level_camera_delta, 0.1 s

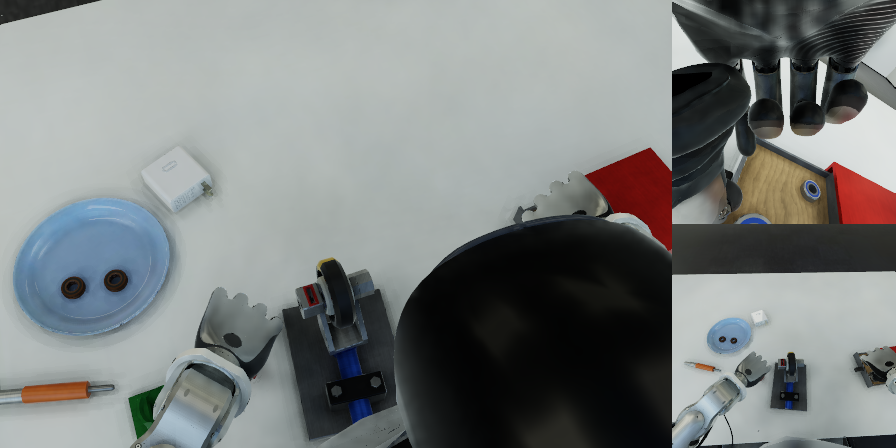R 240 652 354, 23 97 10, 43 -1 -90, 23, tips -5 -72 135, -6 -109 133, 5 -76 88, 19 -80 85, 30 -85 75. L -89 670 236, -13 99 5, 38 0 92, 31, tips -3 75 135, -5 119 134, 7 79 84, 22 81 85, 36 82 77. Camera 714, 0 86 50, 100 0 0

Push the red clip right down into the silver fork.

R500500500500500500505t500499500i500501500l500500500 L499516500499498500505t500500500i500500500r500500500
